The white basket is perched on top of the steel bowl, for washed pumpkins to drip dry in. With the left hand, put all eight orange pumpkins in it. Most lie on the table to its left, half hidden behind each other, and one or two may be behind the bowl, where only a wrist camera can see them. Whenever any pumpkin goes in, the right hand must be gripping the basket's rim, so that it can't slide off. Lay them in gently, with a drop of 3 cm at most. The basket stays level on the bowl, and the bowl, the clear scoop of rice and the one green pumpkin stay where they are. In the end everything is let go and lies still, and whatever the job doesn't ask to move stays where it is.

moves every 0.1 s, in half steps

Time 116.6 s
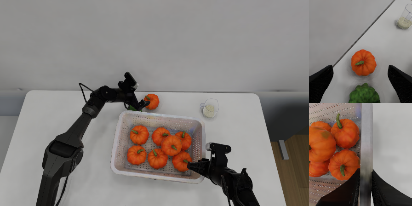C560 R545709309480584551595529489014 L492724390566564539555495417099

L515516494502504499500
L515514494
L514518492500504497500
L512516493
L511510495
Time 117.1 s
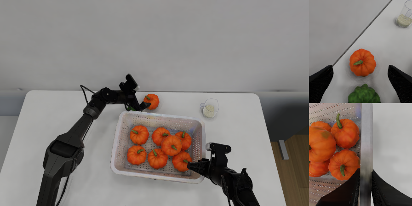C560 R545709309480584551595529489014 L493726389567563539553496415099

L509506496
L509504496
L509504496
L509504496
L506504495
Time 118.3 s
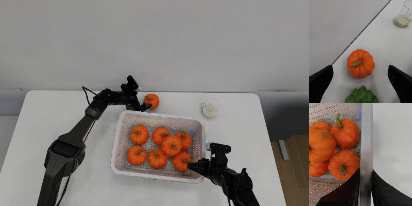C560 R545709309480584551595529489014 L495729390568563538553495415099

L533558525
L537558523502498503500
L534548520
L531536519
L526528515504496502500
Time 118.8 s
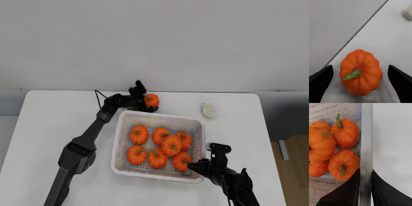C560 R545709309480584551595529489014 L502742393567563540553497415099

L514514509
L505502504
L500496503501500502460
L498496501500500503460
L498496501498500501460
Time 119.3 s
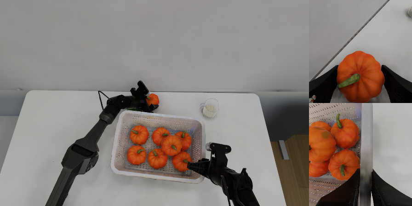C560 R545709309480584551595529489014 L504744394566563541554498416073

L499496498498500501460
L499496498500502500460
L499498498500502500460
L499498498500500500460
L496470501501502494490
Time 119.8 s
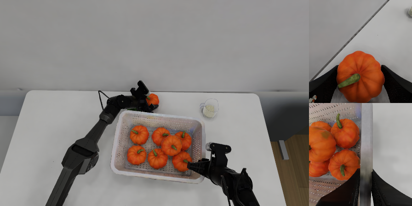C560 R545709309480584551595529489014 L504744394566564540554497416072

L490446503500504490490
L491450504502504489490
L492458509504500492490
L493472510504498495490
L496482508
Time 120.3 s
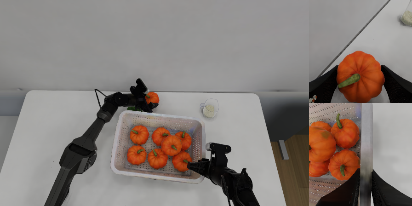C560 R545709309480584551595529489014 L504739393569561538552495415072

L496486508
L496486508
L496486508
L498488507
L498490504
L500494503
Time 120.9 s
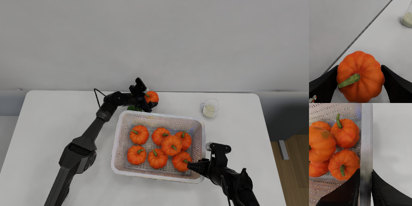C560 R545709309480584551595529489014 L503738394569561539552495415072

L501496502
hold
hold
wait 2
L497464502502500499490
L495428506504498495490
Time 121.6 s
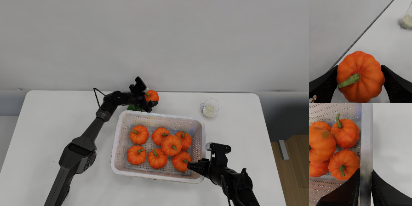C560 R545709309480584551595529489014 L503735395570560539552495415072

L492392499504500495490
L487366489505502496490
L488362469503506500490
L490368453501510502490
L490384433498512504490
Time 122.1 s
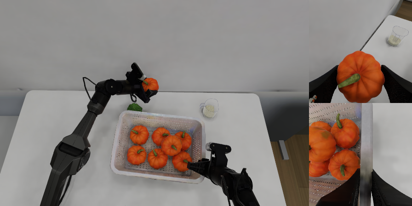C560 R545709309480584551595529489014 L502706391573556540550497413072

L491400420495514506490
L490414405496516508490
L493420396496518508490
L494440400499516508490
L500454406498516507490
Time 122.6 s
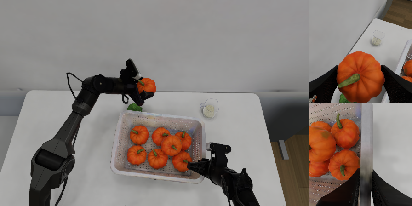C560 R545709309480584551595529489014 L498685374574559533543498410072

L505466409498516507490
L508484432496512505490
L506492431498512504490
L505496422496512505490
L504496410496514505490
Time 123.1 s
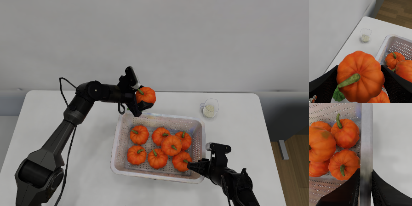C560 R545709309480584551595529489014 L498679359574561527536498407072

L506494434500510503490
L506508434500510503490
L506522426498510504490
L507532415498512504490
L509524438500510503490
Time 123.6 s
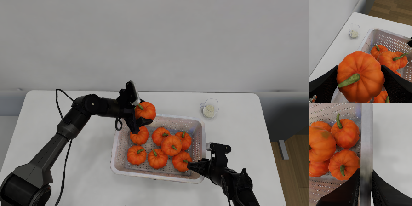C560 R545709309480584551595529489014 L498680344574563521529497404072

L509538448500508503490
L509556451500508503490
L510574446499510506490
L509556458499508506490
L509560468501508504490
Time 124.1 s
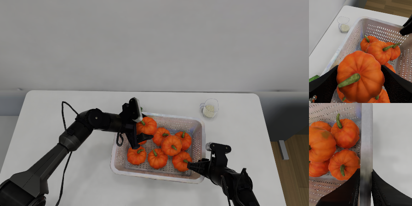C560 R545709309480584551595529489014 L499690334574566517524497403072

L508564474500506503490
L509570476500508503490
L511564477500506503490
L509556481498506504490
L507554485498504504490
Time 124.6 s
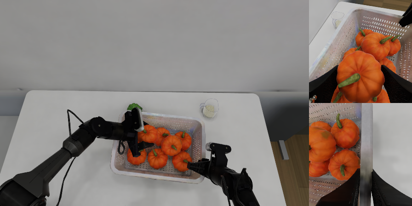C560 R545709309480584551595529489014 L500699331574566515521499402072

L506552488496504505490
L506550488496504505490
L506546488496504505490
L506542488496504505490
L505542489495504504490
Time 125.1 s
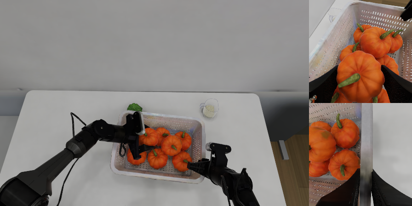C560 R545709309480584551595529489014 L500703330573566514520500402072

L505542489495502504490
L505540489
L503534490
L503528490
L503526490
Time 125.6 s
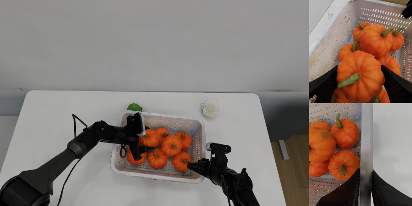C560 R545709309480584551595529489014 L500705330573566514520499402072

L503526490495502504490
L503526490495502504490
L501520492
L501512494
L499508498
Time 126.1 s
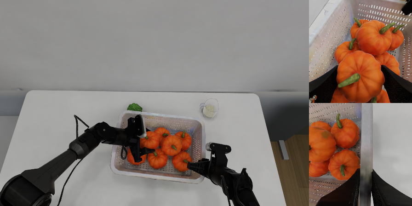C560 R545709309480584551595529489014 L501708329573568512519498402072

L499506498
hold
hold
L500498500502500499514
L500498500502500499511
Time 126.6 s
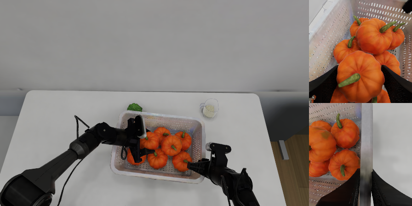C560 R545709309480584551595529489014 L501709329573568512519498402078

L500498500500500500508
hold
hold
hold
hold
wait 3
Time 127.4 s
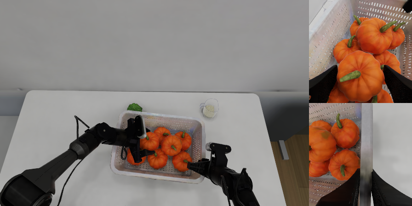C560 R545709309480584551595529489014 L501709329572568512519498402082

hold
L501496502
L501496502
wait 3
R500500500500500500532 L492478499
R500500500500500500532 L482456496
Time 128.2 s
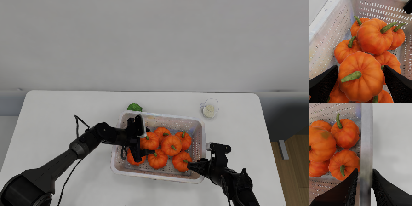C560 R545709309480584551595529489032 L500708329572568513519498402082

R502486496500500500523 L468434494
R502472493 L460422492502502499500
R502468493 L461434494
R507438485 L452428493
R512414479 L443420490
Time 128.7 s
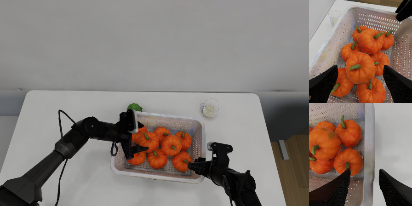C560 R545703308479584550595530489045 L494693328573567513518499402082

R514400475 L437416489500502503500
R514402472 L439418488
R512436479 L458450491
R509468486 L475476493
R508488494 L489494495
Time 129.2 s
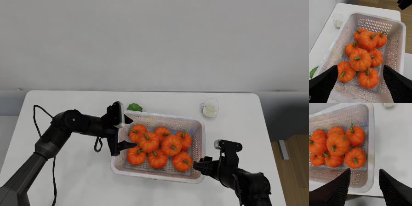C560 R546689304479584550595530490045 L485681326572568512517499401082

R506490498 L494498499
R506490498 L494498499
R506490498 L494498499
R504492499 L494498499
R503496500 L497498500
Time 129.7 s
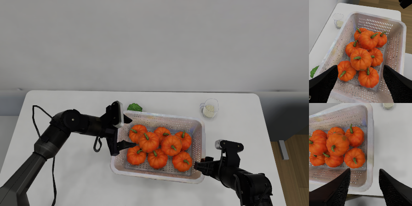C560 R547688304479584550595530489045 L485681326572568512517499401082

hold
hold
hold
hold
hold
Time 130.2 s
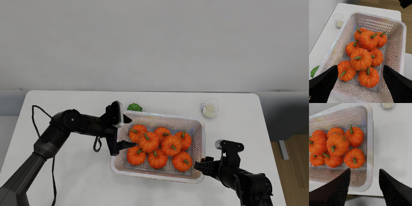C560 R547688304480584551595530489045 L485681326572568512517499402082

hold
hold
hold
hold
hold
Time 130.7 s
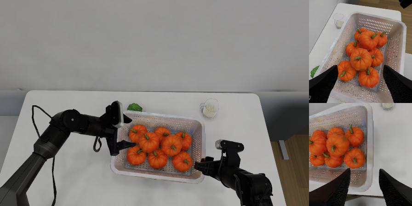C560 R547688304480584551595530489045 L485681326572568512517499402082

hold
hold
hold
hold
hold
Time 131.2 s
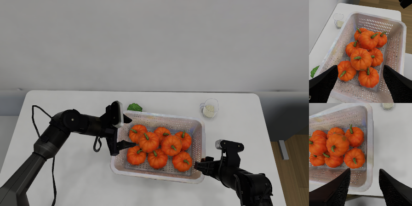C560 R547688304480584551595530489045 L485681326572568512517499402082

done
